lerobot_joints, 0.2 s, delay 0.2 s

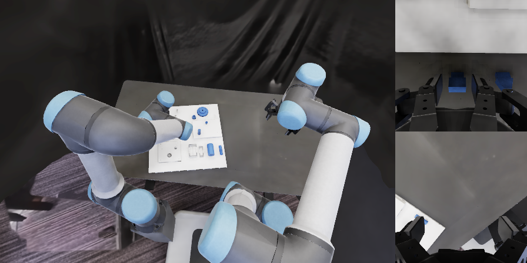R joints -204 -116 116 -90 -89 18, 334 -250 306, 0 2 -100, -68 -73 -1, 85. L joints -200 -78 132 -127 -64 56, 417 356 32, -9 50 -86, -99 -17 0, 35. Camera -151 37 1080, 48 3 -87, 8 -100 1
{"right_j1.pos": -204.2, "right_j2.pos": -116.1, "right_j3.pos": 116.3, "right_j4.pos": -90.0, "right_j5.pos": -89.1, "right_j6.pos": 18.3, "right_grip.pos": 100, "left_j1.pos": -199.8, "left_j2.pos": -77.7, "left_j3.pos": 131.5, "left_j4.pos": -127.1, "left_j5.pos": -63.7, "left_j6.pos": 56.3, "left_grip.pos": 42}

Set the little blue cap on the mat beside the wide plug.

{"right_j1.pos": -204.2, "right_j2.pos": -116.1, "right_j3.pos": 116.3, "right_j4.pos": -90.0, "right_j5.pos": -89.1, "right_j6.pos": 18.3, "right_grip.pos": 100, "left_j1.pos": -191.6, "left_j2.pos": -82.5, "left_j3.pos": 132.6, "left_j4.pos": -134.9, "left_j5.pos": -76.9, "left_j6.pos": 67.8, "left_grip.pos": 41}
